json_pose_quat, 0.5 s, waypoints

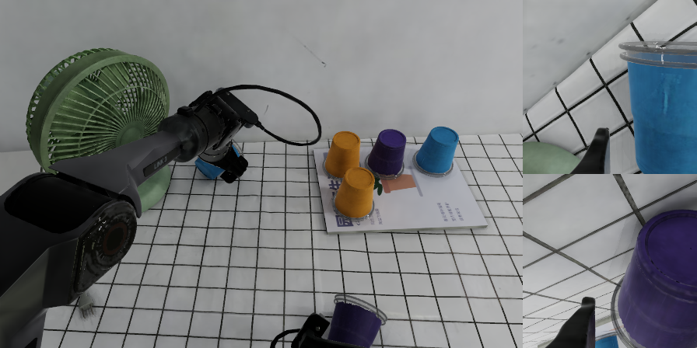R 184 -69 57, 71 -11 -70, 41 87 28, 97. L 538 148 57, 53 15 -84, -50 -74 -45, 83. Camera 13 37 584, 67 2 -74, 0 -100 -3
{"right": {"position": [0.184, -0.069, 0.057], "rotation": [0.384, 0.255, 0.886, 0.049], "gripper": 0.097}, "left": {"position": [0.538, 0.148, 0.057], "rotation": [0.168, -0.903, 0.320, -0.232], "gripper": 0.083}}

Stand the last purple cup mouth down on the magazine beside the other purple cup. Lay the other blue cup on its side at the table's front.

{"right": {"position": [0.197, -0.074, 0.027], "rotation": [0.375, 0.252, 0.891, 0.038], "gripper": 0.053}, "left": {"position": [0.557, 0.153, 0.037], "rotation": [0.170, -0.897, 0.326, -0.246], "gripper": 0.043}}
